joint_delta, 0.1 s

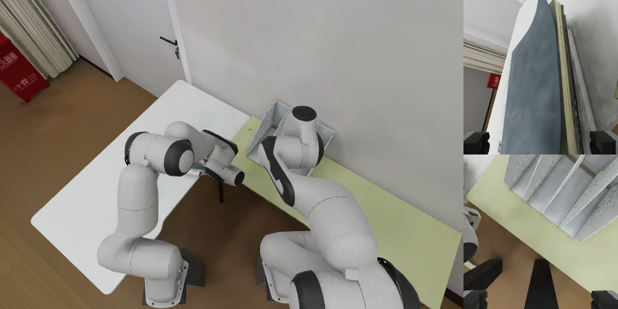R joints -1 -38 0 -158 1 120 45, 331 -253 382, -1 2 -100, -1 -100 -2, 78. L joints -12 43 -19 -125 99 111 -43, 491 102 66, 57 63 -52, -12 -56 -82, 78. Camera -109 -48 1244, 48 0 -88, -3 -100 -2

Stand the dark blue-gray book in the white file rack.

R500500500500500500500501 L516513515517521533504500
